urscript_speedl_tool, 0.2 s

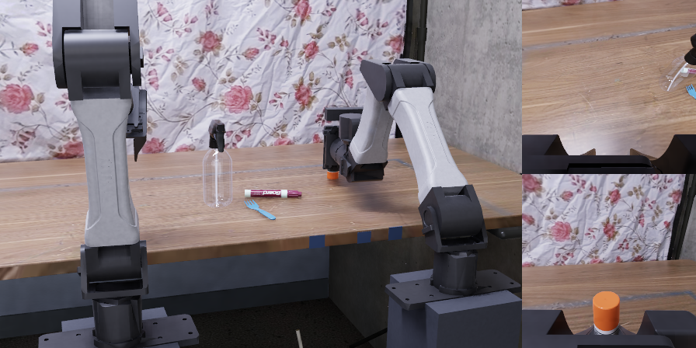R 169 384 1540, -13 -1 99, 99 1 13, 24. L -245 274 1127, -8 69 72, 99 0 11, 46. Camera 430, 0 26 96, 100 0 0

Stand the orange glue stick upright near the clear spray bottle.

speedl(in_tool([0.070, -0.002, -0.016, 0.01, -0.01, -0.01]), a=5) # right
rq_move(255) # right
speedl(in_tool([0.000, 0.000, 0.000, 0.01, 0.00, -0.01]), a=5) # left
rq_move(100) # left
